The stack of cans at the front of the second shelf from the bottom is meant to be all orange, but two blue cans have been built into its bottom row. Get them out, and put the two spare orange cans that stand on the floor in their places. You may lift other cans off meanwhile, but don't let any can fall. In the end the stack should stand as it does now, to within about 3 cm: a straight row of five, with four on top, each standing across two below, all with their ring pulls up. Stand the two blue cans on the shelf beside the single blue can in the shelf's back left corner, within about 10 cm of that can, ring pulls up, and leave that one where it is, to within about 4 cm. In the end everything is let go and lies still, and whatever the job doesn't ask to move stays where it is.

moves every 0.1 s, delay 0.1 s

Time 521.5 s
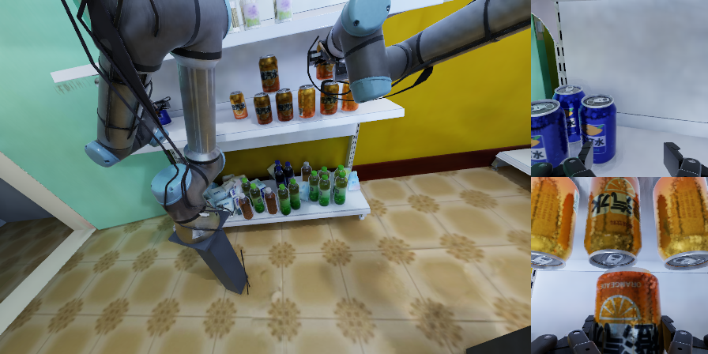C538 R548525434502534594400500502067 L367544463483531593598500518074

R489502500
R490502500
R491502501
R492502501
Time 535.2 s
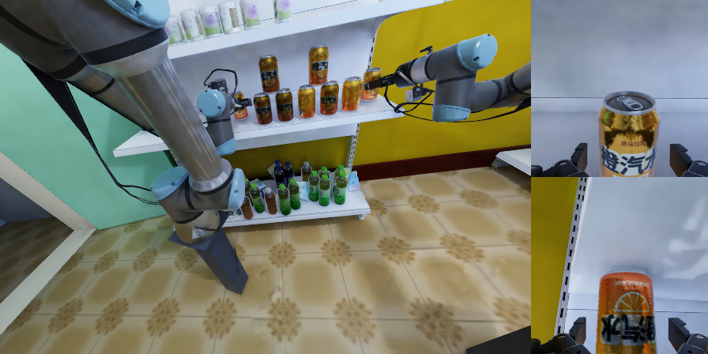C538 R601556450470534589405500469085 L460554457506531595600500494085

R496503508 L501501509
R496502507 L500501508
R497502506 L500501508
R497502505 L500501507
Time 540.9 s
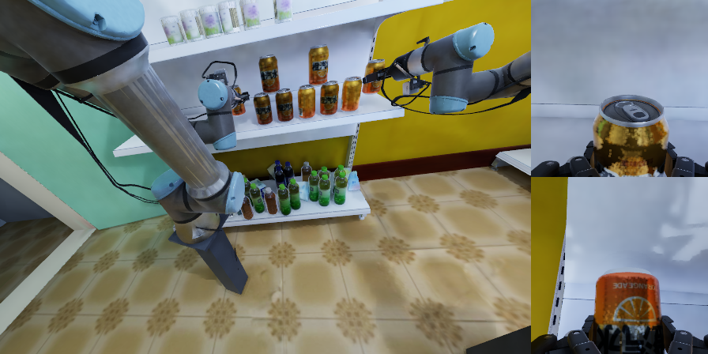C538 R599550452470534589405500468067 L460548454500531595600500500067

R500491490 L499491477500495500490
R500491490 L499491477500495500490
R500491490 L500491477500496500490
R499491490499502500490 L501490477500496500490
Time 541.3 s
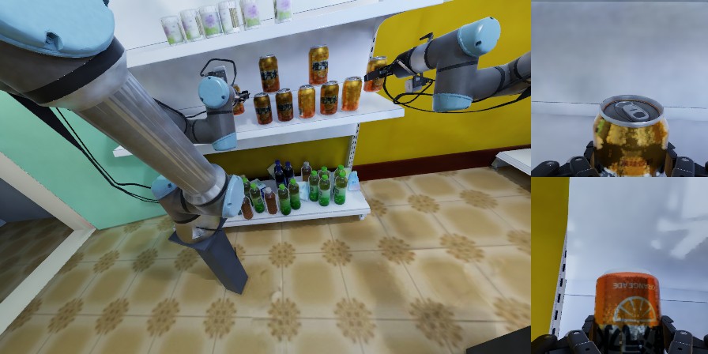C538 R599548449471534590405500469067 L459546448497531595600500504067

R499491490 L502490477500497500490
R499491490 L504490477500497500490
R499491491 L504490477500497500490
R499491491500502500490 L505490478500497500490
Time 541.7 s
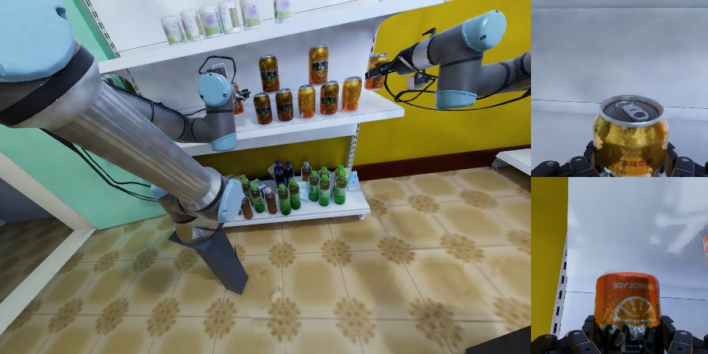C538 R599545447472534590405500470067 L460544443494531595600500506067

R499491491 L505490478500497500490
R498491491500503500490 L507490479500497500490
R498491491 L508491479
R498490492 L510491479500497500490
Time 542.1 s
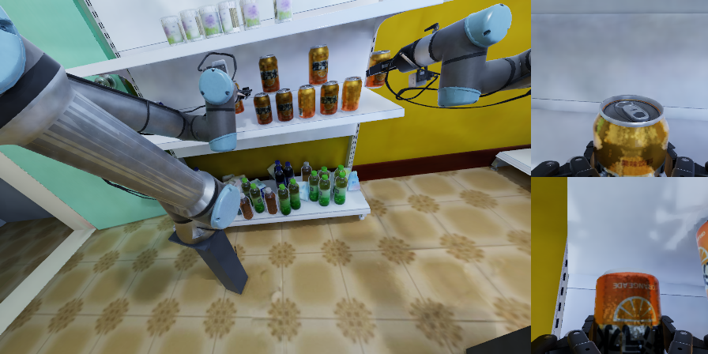C538 R598543445473534590404500472067 L461541438491531595600500509067

R498490492500503500490 L511491479
R498490492500503500490 L512491479
R497490492500503500490 L511492480500498500490
R497490492500503500490 L513492481
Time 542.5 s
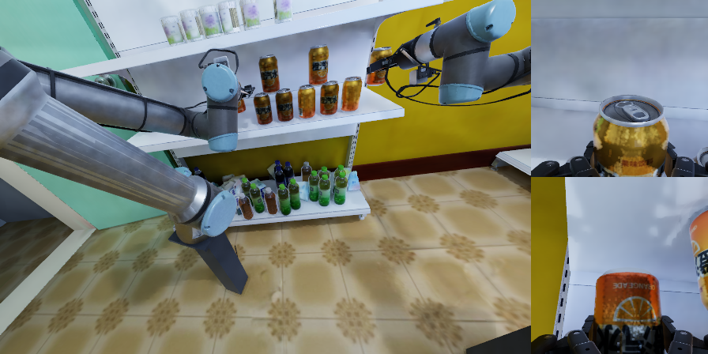C538 R598540443475534591403500474067 L464539433490531594599500511067

R497490492500503500490 L514492482
R497490492499503500490 L515493482
R497490492499503500490 L516493483
R497490492499503500490 L516493483500499500490
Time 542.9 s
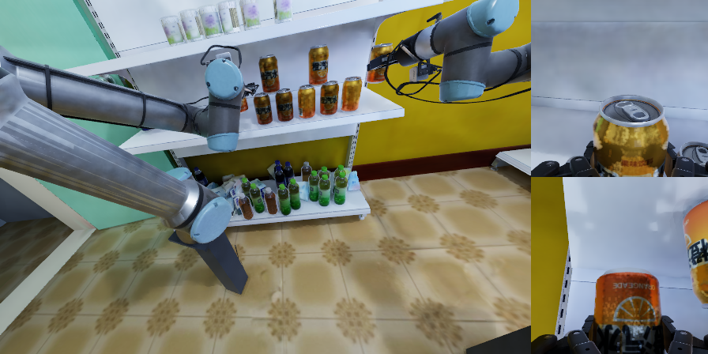C538 R597537442478534591403500476067 L467538428489531594599500512067

R497491492500503500490 L516494483
R497491493500504500490 L517494484
R496491493500504500490 L519494485
R496491493500504500490 L520494486
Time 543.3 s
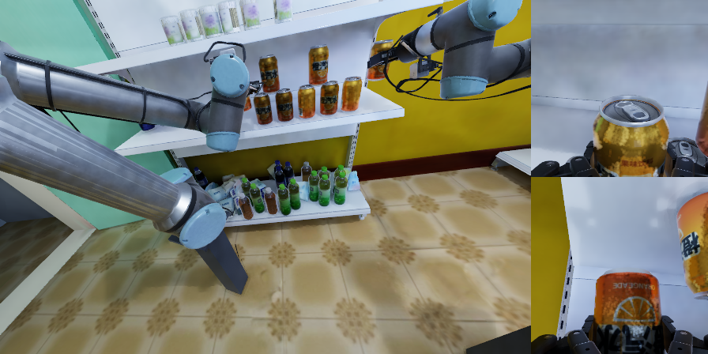C538 R596535440480534592402500479067 L471536424488531594599500512067

R495490493500504500490 L520493487
R495490494500504500490 L521493487
R495489494500504500490 L520493488
R494489494500504500490 L521494489
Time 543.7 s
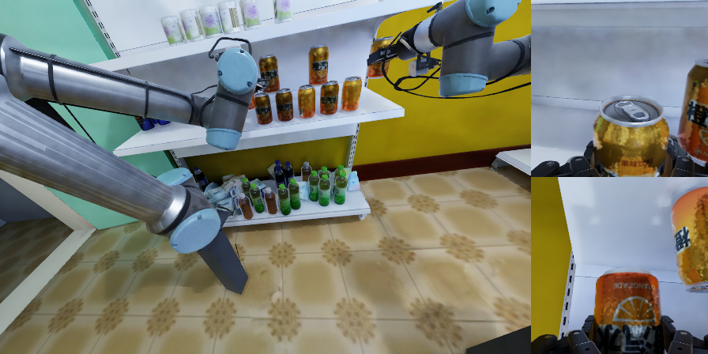C538 R595533438483534593402500482067 L476535421488531594599500513067

R494490494500503500490 L522494491500501500490
R494490494500503500490 L522494492
R494490494500503500490 L523494493
R492491495500504500490 L523494494500502500490
